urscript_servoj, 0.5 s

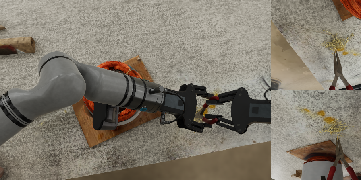R joints 19 91 -56 -90 -77 -106 -64, 309 -154 141, 19 88 -44, -98 19 -4, 22. L joints -71 -88 122 74 66 59 -311, 312 -143 123, -14 -79 -59, 98 -20 4, 56. Camera 215 13 777, 23 -2 -97, -8 -100 0
servoj([0.3232, 1.5958, -0.9746, -1.5623, -1.3472, -1.8576, -1.1210]) # right
rq_move(169) # right
servoj([-1.2440, -1.5304, 2.1236, 1.2979, 1.1465, 1.0266, -5.4247]) # left
rq_move(36) # left

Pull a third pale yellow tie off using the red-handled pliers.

servoj([0.2864, 1.6464, -0.9547, -1.4723, -1.3168, -1.8655, -1.2432]) # right
rq_move(96) # right
servoj([-1.2420, -1.5274, 2.1272, 1.3094, 1.1495, 1.0173, -5.4302]) # left
rq_move(42) # left
